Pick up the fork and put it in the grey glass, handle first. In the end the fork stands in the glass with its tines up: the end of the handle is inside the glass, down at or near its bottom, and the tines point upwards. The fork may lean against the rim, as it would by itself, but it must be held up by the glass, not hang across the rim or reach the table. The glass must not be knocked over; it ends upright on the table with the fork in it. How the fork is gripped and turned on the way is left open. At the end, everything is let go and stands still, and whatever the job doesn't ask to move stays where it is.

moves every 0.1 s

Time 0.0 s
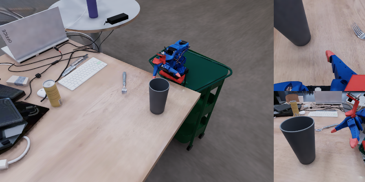C544 R525661436451558434422505562116

R492501498507499502460
R482497495511498505460
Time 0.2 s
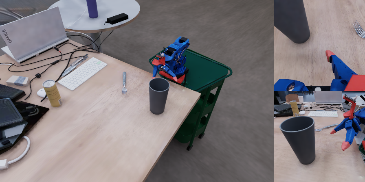C544 R524663435453563438420500560094

R470499493520496505460
R459499491526493506461
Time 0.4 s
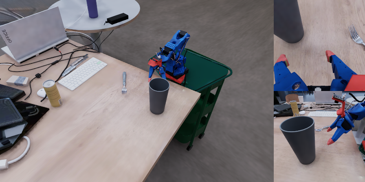C544 R517663434454572448417487554066

R453501492527490505473
R451503494526487504487
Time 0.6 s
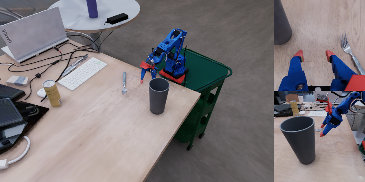C544 R508664432457580458413474541047

R450506496525484502500
R448507497523482501500
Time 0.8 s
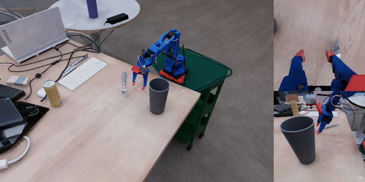C544 R499666431462587468408468523046

R454507498518483500500
R459507500515484499500
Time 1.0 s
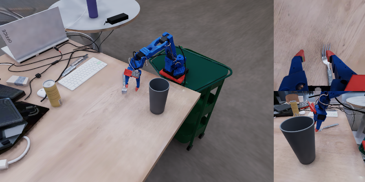C544 R492668430468591475405468507046

R469505500510488500500
R477502500506492501500
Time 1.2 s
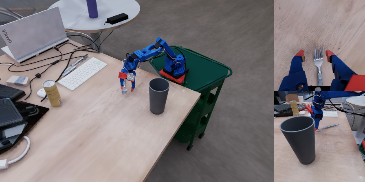C544 R487670430472594479405470497046

R486499501501497502500
R493497502499500503500
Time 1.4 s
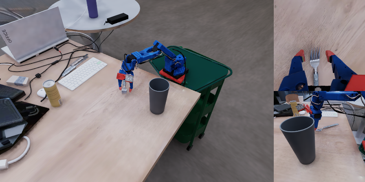C544 R485670430472594480405470495046

R495497502
R494495502499501503500
R494496502
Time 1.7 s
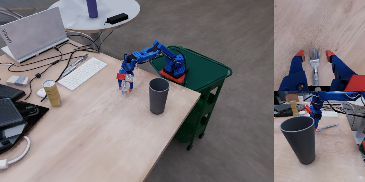C544 R485670430472594480405470495046

R495497503
R497497501
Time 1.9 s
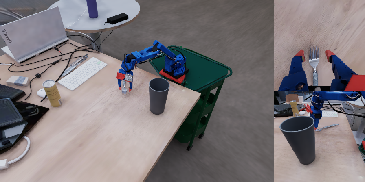C544 R485670430472594480405470495046

R498498501
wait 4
R499504503501501498500
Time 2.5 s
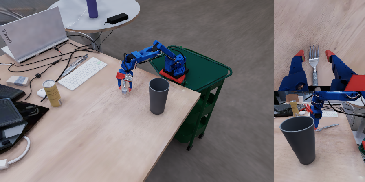C544 R484670431471594480405469495046

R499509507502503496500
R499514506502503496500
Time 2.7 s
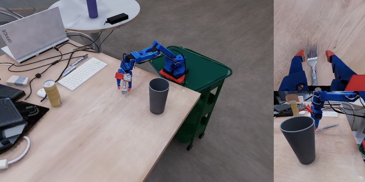C544 R484672432472594481404471497046

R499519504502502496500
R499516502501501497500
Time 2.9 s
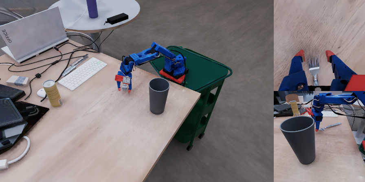C544 R484676433475596484403475497046

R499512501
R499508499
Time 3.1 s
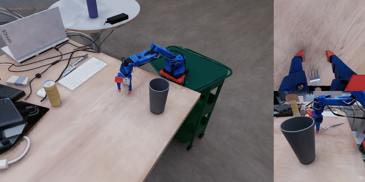C544 R484678433477596484403476497046

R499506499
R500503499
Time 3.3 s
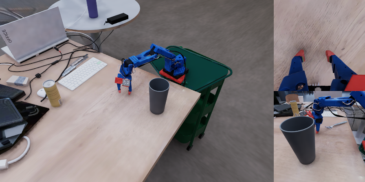C544 R484678433476596484403476497046

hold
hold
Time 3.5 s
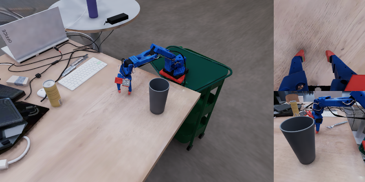C544 R484678433476596484403475497046

hold
R501492505501501498500
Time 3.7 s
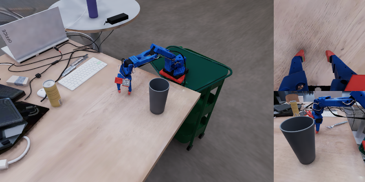C544 R484678433476596484403476497046

R503484510502503497500
R505482525504506493500
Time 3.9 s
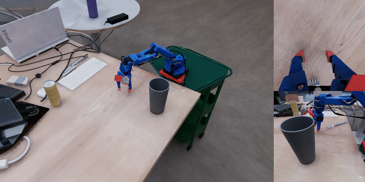C544 R484675436478597486402478500046

R505481537506508490500
R504492537505507491500
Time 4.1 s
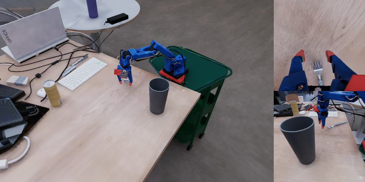C544 R485672444485599492401486505046

R502499531503506494500
R503501521503504494500
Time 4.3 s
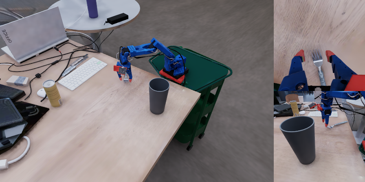C544 R485671450489599495401489509046

R502501514502502496500
R501501506
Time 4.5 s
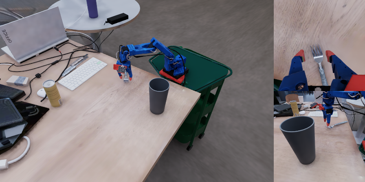C544 R485671452490599495401491510046

R501501502
hold
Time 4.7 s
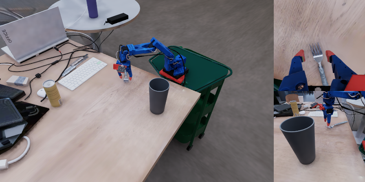C544 R485671453490599495401491510046

hold
R502508503
R503516506
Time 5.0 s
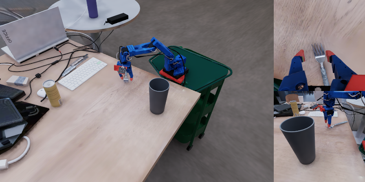C544 R487674454493600496401493510046

R502517505
R501515502
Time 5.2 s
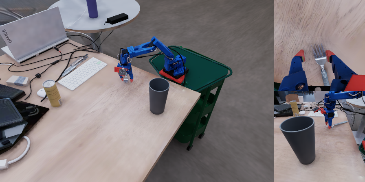C544 R487677454492600496401493510046

R501511501
R501507500
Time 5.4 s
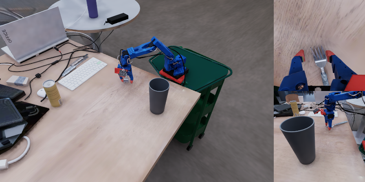C544 R487678454492600496401492510046

R500504500
R501503500
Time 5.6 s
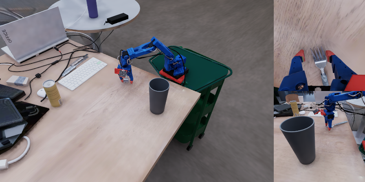C544 R487679454492600496401492510046

R501502500
hold
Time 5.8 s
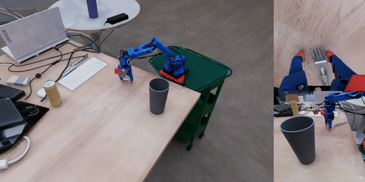C544 R487679454492600496401492510046

hold
hold
R502502500500499500460
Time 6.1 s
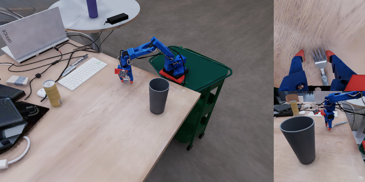C544 R487680454492600496401493510039

R503503500500499500460
R502501500500499500468
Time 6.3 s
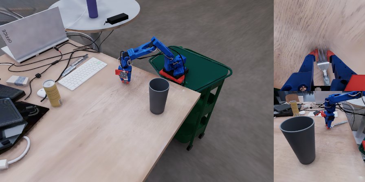C544 R488681455493600496401494509022

R500499499500499501479
R500499499500500500479
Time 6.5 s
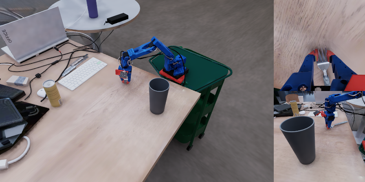C544 R488681455493600496401494509022

R500499500500500500479
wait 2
R503489495499501503490
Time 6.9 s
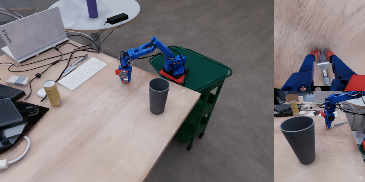C544 R488680455494600497401494509022

R506480490498502506490
R509464485495503511490
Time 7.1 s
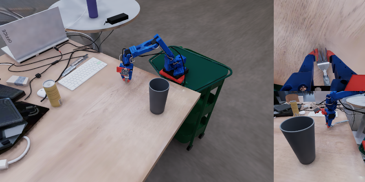C544 R490675453488599495401489512022

R514455478493502513490
R516452477491501514490
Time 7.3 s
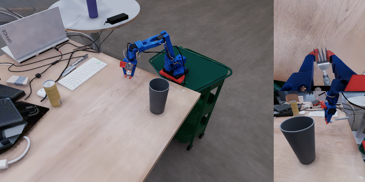C544 R492665449478597490403479514022

R517452478490501513490
R517452479488501513490
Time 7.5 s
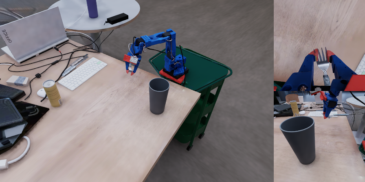C544 R495655444467593482406470517022

R518453479487500513490
R520453479486499512490
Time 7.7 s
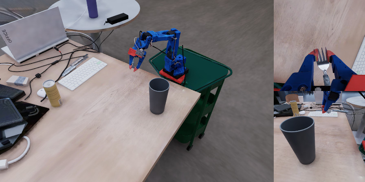C544 R499646440460588474409464520022

R520452480484498512490
R520450480482497512490
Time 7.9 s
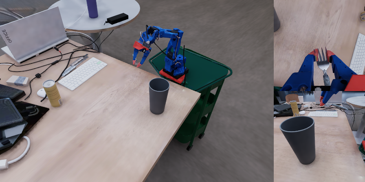C544 R502636436453581464412459523022

R521450480480497510490
R522450480478497510490
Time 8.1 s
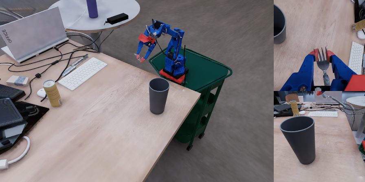C544 R506626432448571452414456527022

R523450481476496509490
R525451482474495507490
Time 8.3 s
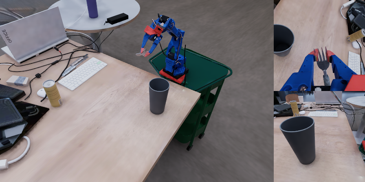C544 R511616428446558439416456533022

R525452481472494506490
R524456481471493503490
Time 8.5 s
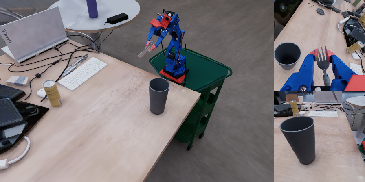C544 R516606424447543427416461538022

R523459481471492501490
R522467480470491499490
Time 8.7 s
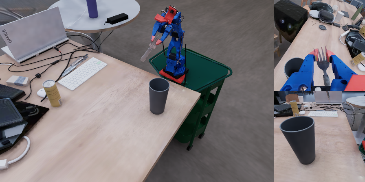C544 R520598419451525417414469541022

R520473481469491496490
R516486484475492494490
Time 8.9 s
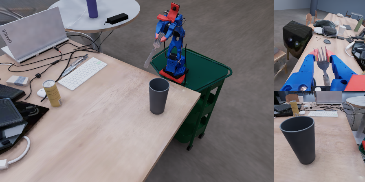C544 R523593415456508411411480542022

R512493486480493494490
R508498490486495495490
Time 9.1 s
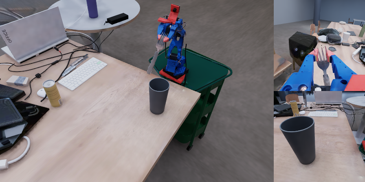C544 R525593412459499409409489540022

R506501493490496496490
R504499497494498497490
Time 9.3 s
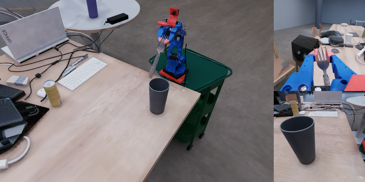C544 R525594410461496408408493540022

R503498500497499499490
R503497501
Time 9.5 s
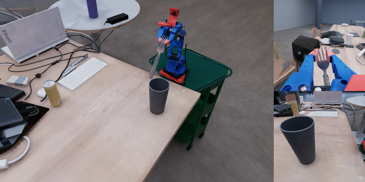C544 R525594410461495408408493539022

R503496502
R503496502
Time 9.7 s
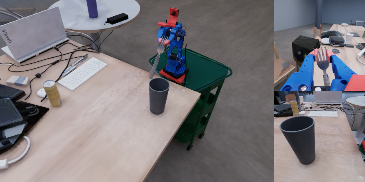C544 R526594410461495408408493539022

R503496501
R502497501
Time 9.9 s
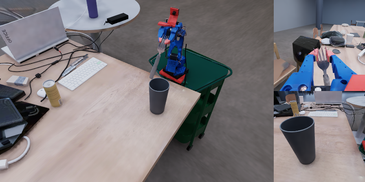C544 R526594410461495408408494539022

R502499500
R501498501
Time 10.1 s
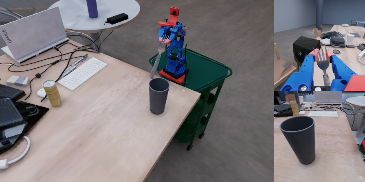C544 R526593410462494408408494539022

hold
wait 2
R500499500497499493490
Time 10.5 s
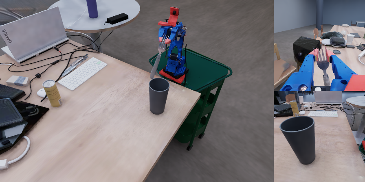C544 R526593411462494408408497539022

R500499500494498486490
R499506499495499488490
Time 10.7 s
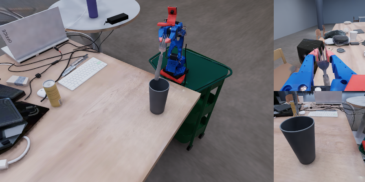C544 R526593411462492408408508538022

R499512499497499491490
R499521500500500495490
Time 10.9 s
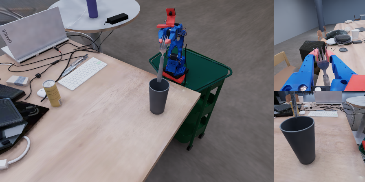C544 R526595411462492408408514537022

R500528499
R499535499
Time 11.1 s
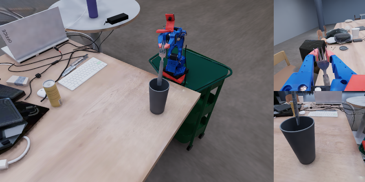C544 R526601411462491408408514537022

R500540499
R500543499
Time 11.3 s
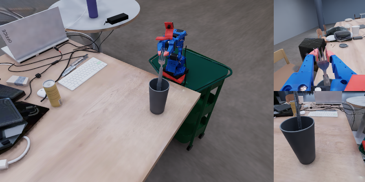C544 R526610411462492408408515537022

R500543499
R499542500
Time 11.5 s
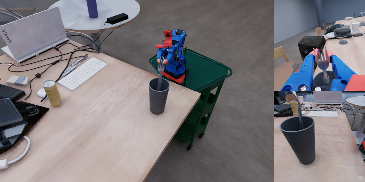C544 R526618411462492408408515537022

R500542500
R500538500
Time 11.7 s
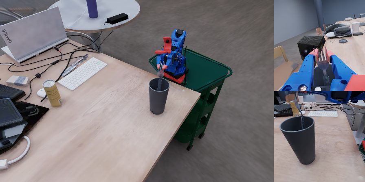C544 R527625412462490408408515537022

R500534499
R500527499
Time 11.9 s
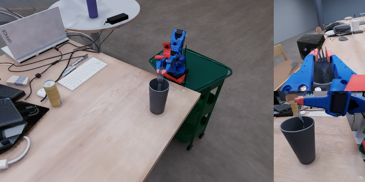C544 R527631412461491408408515537022

R500521500
R500514500
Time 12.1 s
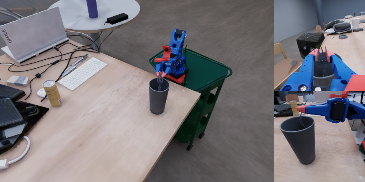C544 R527634412461492408408515537022

R500510500
R500507500
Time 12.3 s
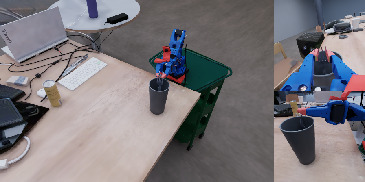C544 R527635412461492408408515537022

R500505500
R500504500
